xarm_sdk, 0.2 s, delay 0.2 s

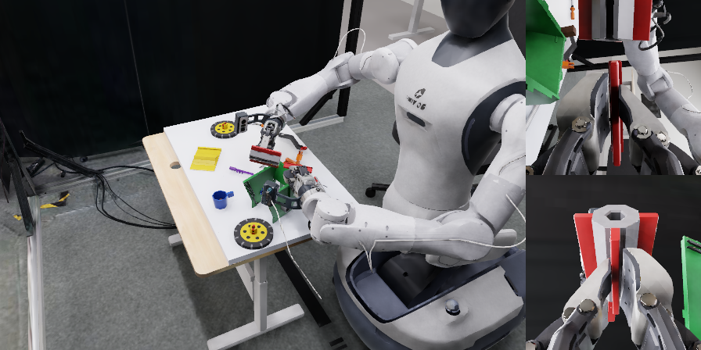R 452 -241 234, 62 78 -3, 9 -11 -99, 6. L 411 -131 226, -10 -99 -6, -14 -5 99, 6. Camera 880 695 971, -32 -71 -63, -91 41 0
right.set_servo_cartesian([452.4, -240.6, 234.2, -91.7, -7.8, -38.4])
right.set_gripper_position(41)
left.set_servo_cartesian([410.6, -131.4, 226.0, 93.5, -7.8, -6.2])
left.set_gripper_position(37)

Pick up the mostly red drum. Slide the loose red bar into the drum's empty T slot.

right.set_servo_cartesian([452.2, -236.1, 230.2, -85.6, -5.8, -37.7])
right.set_gripper_position(0)
left.set_servo_cartesian([410.6, -131.3, 226.2, 93.5, -7.8, -6.2])
left.set_gripper_position(0)
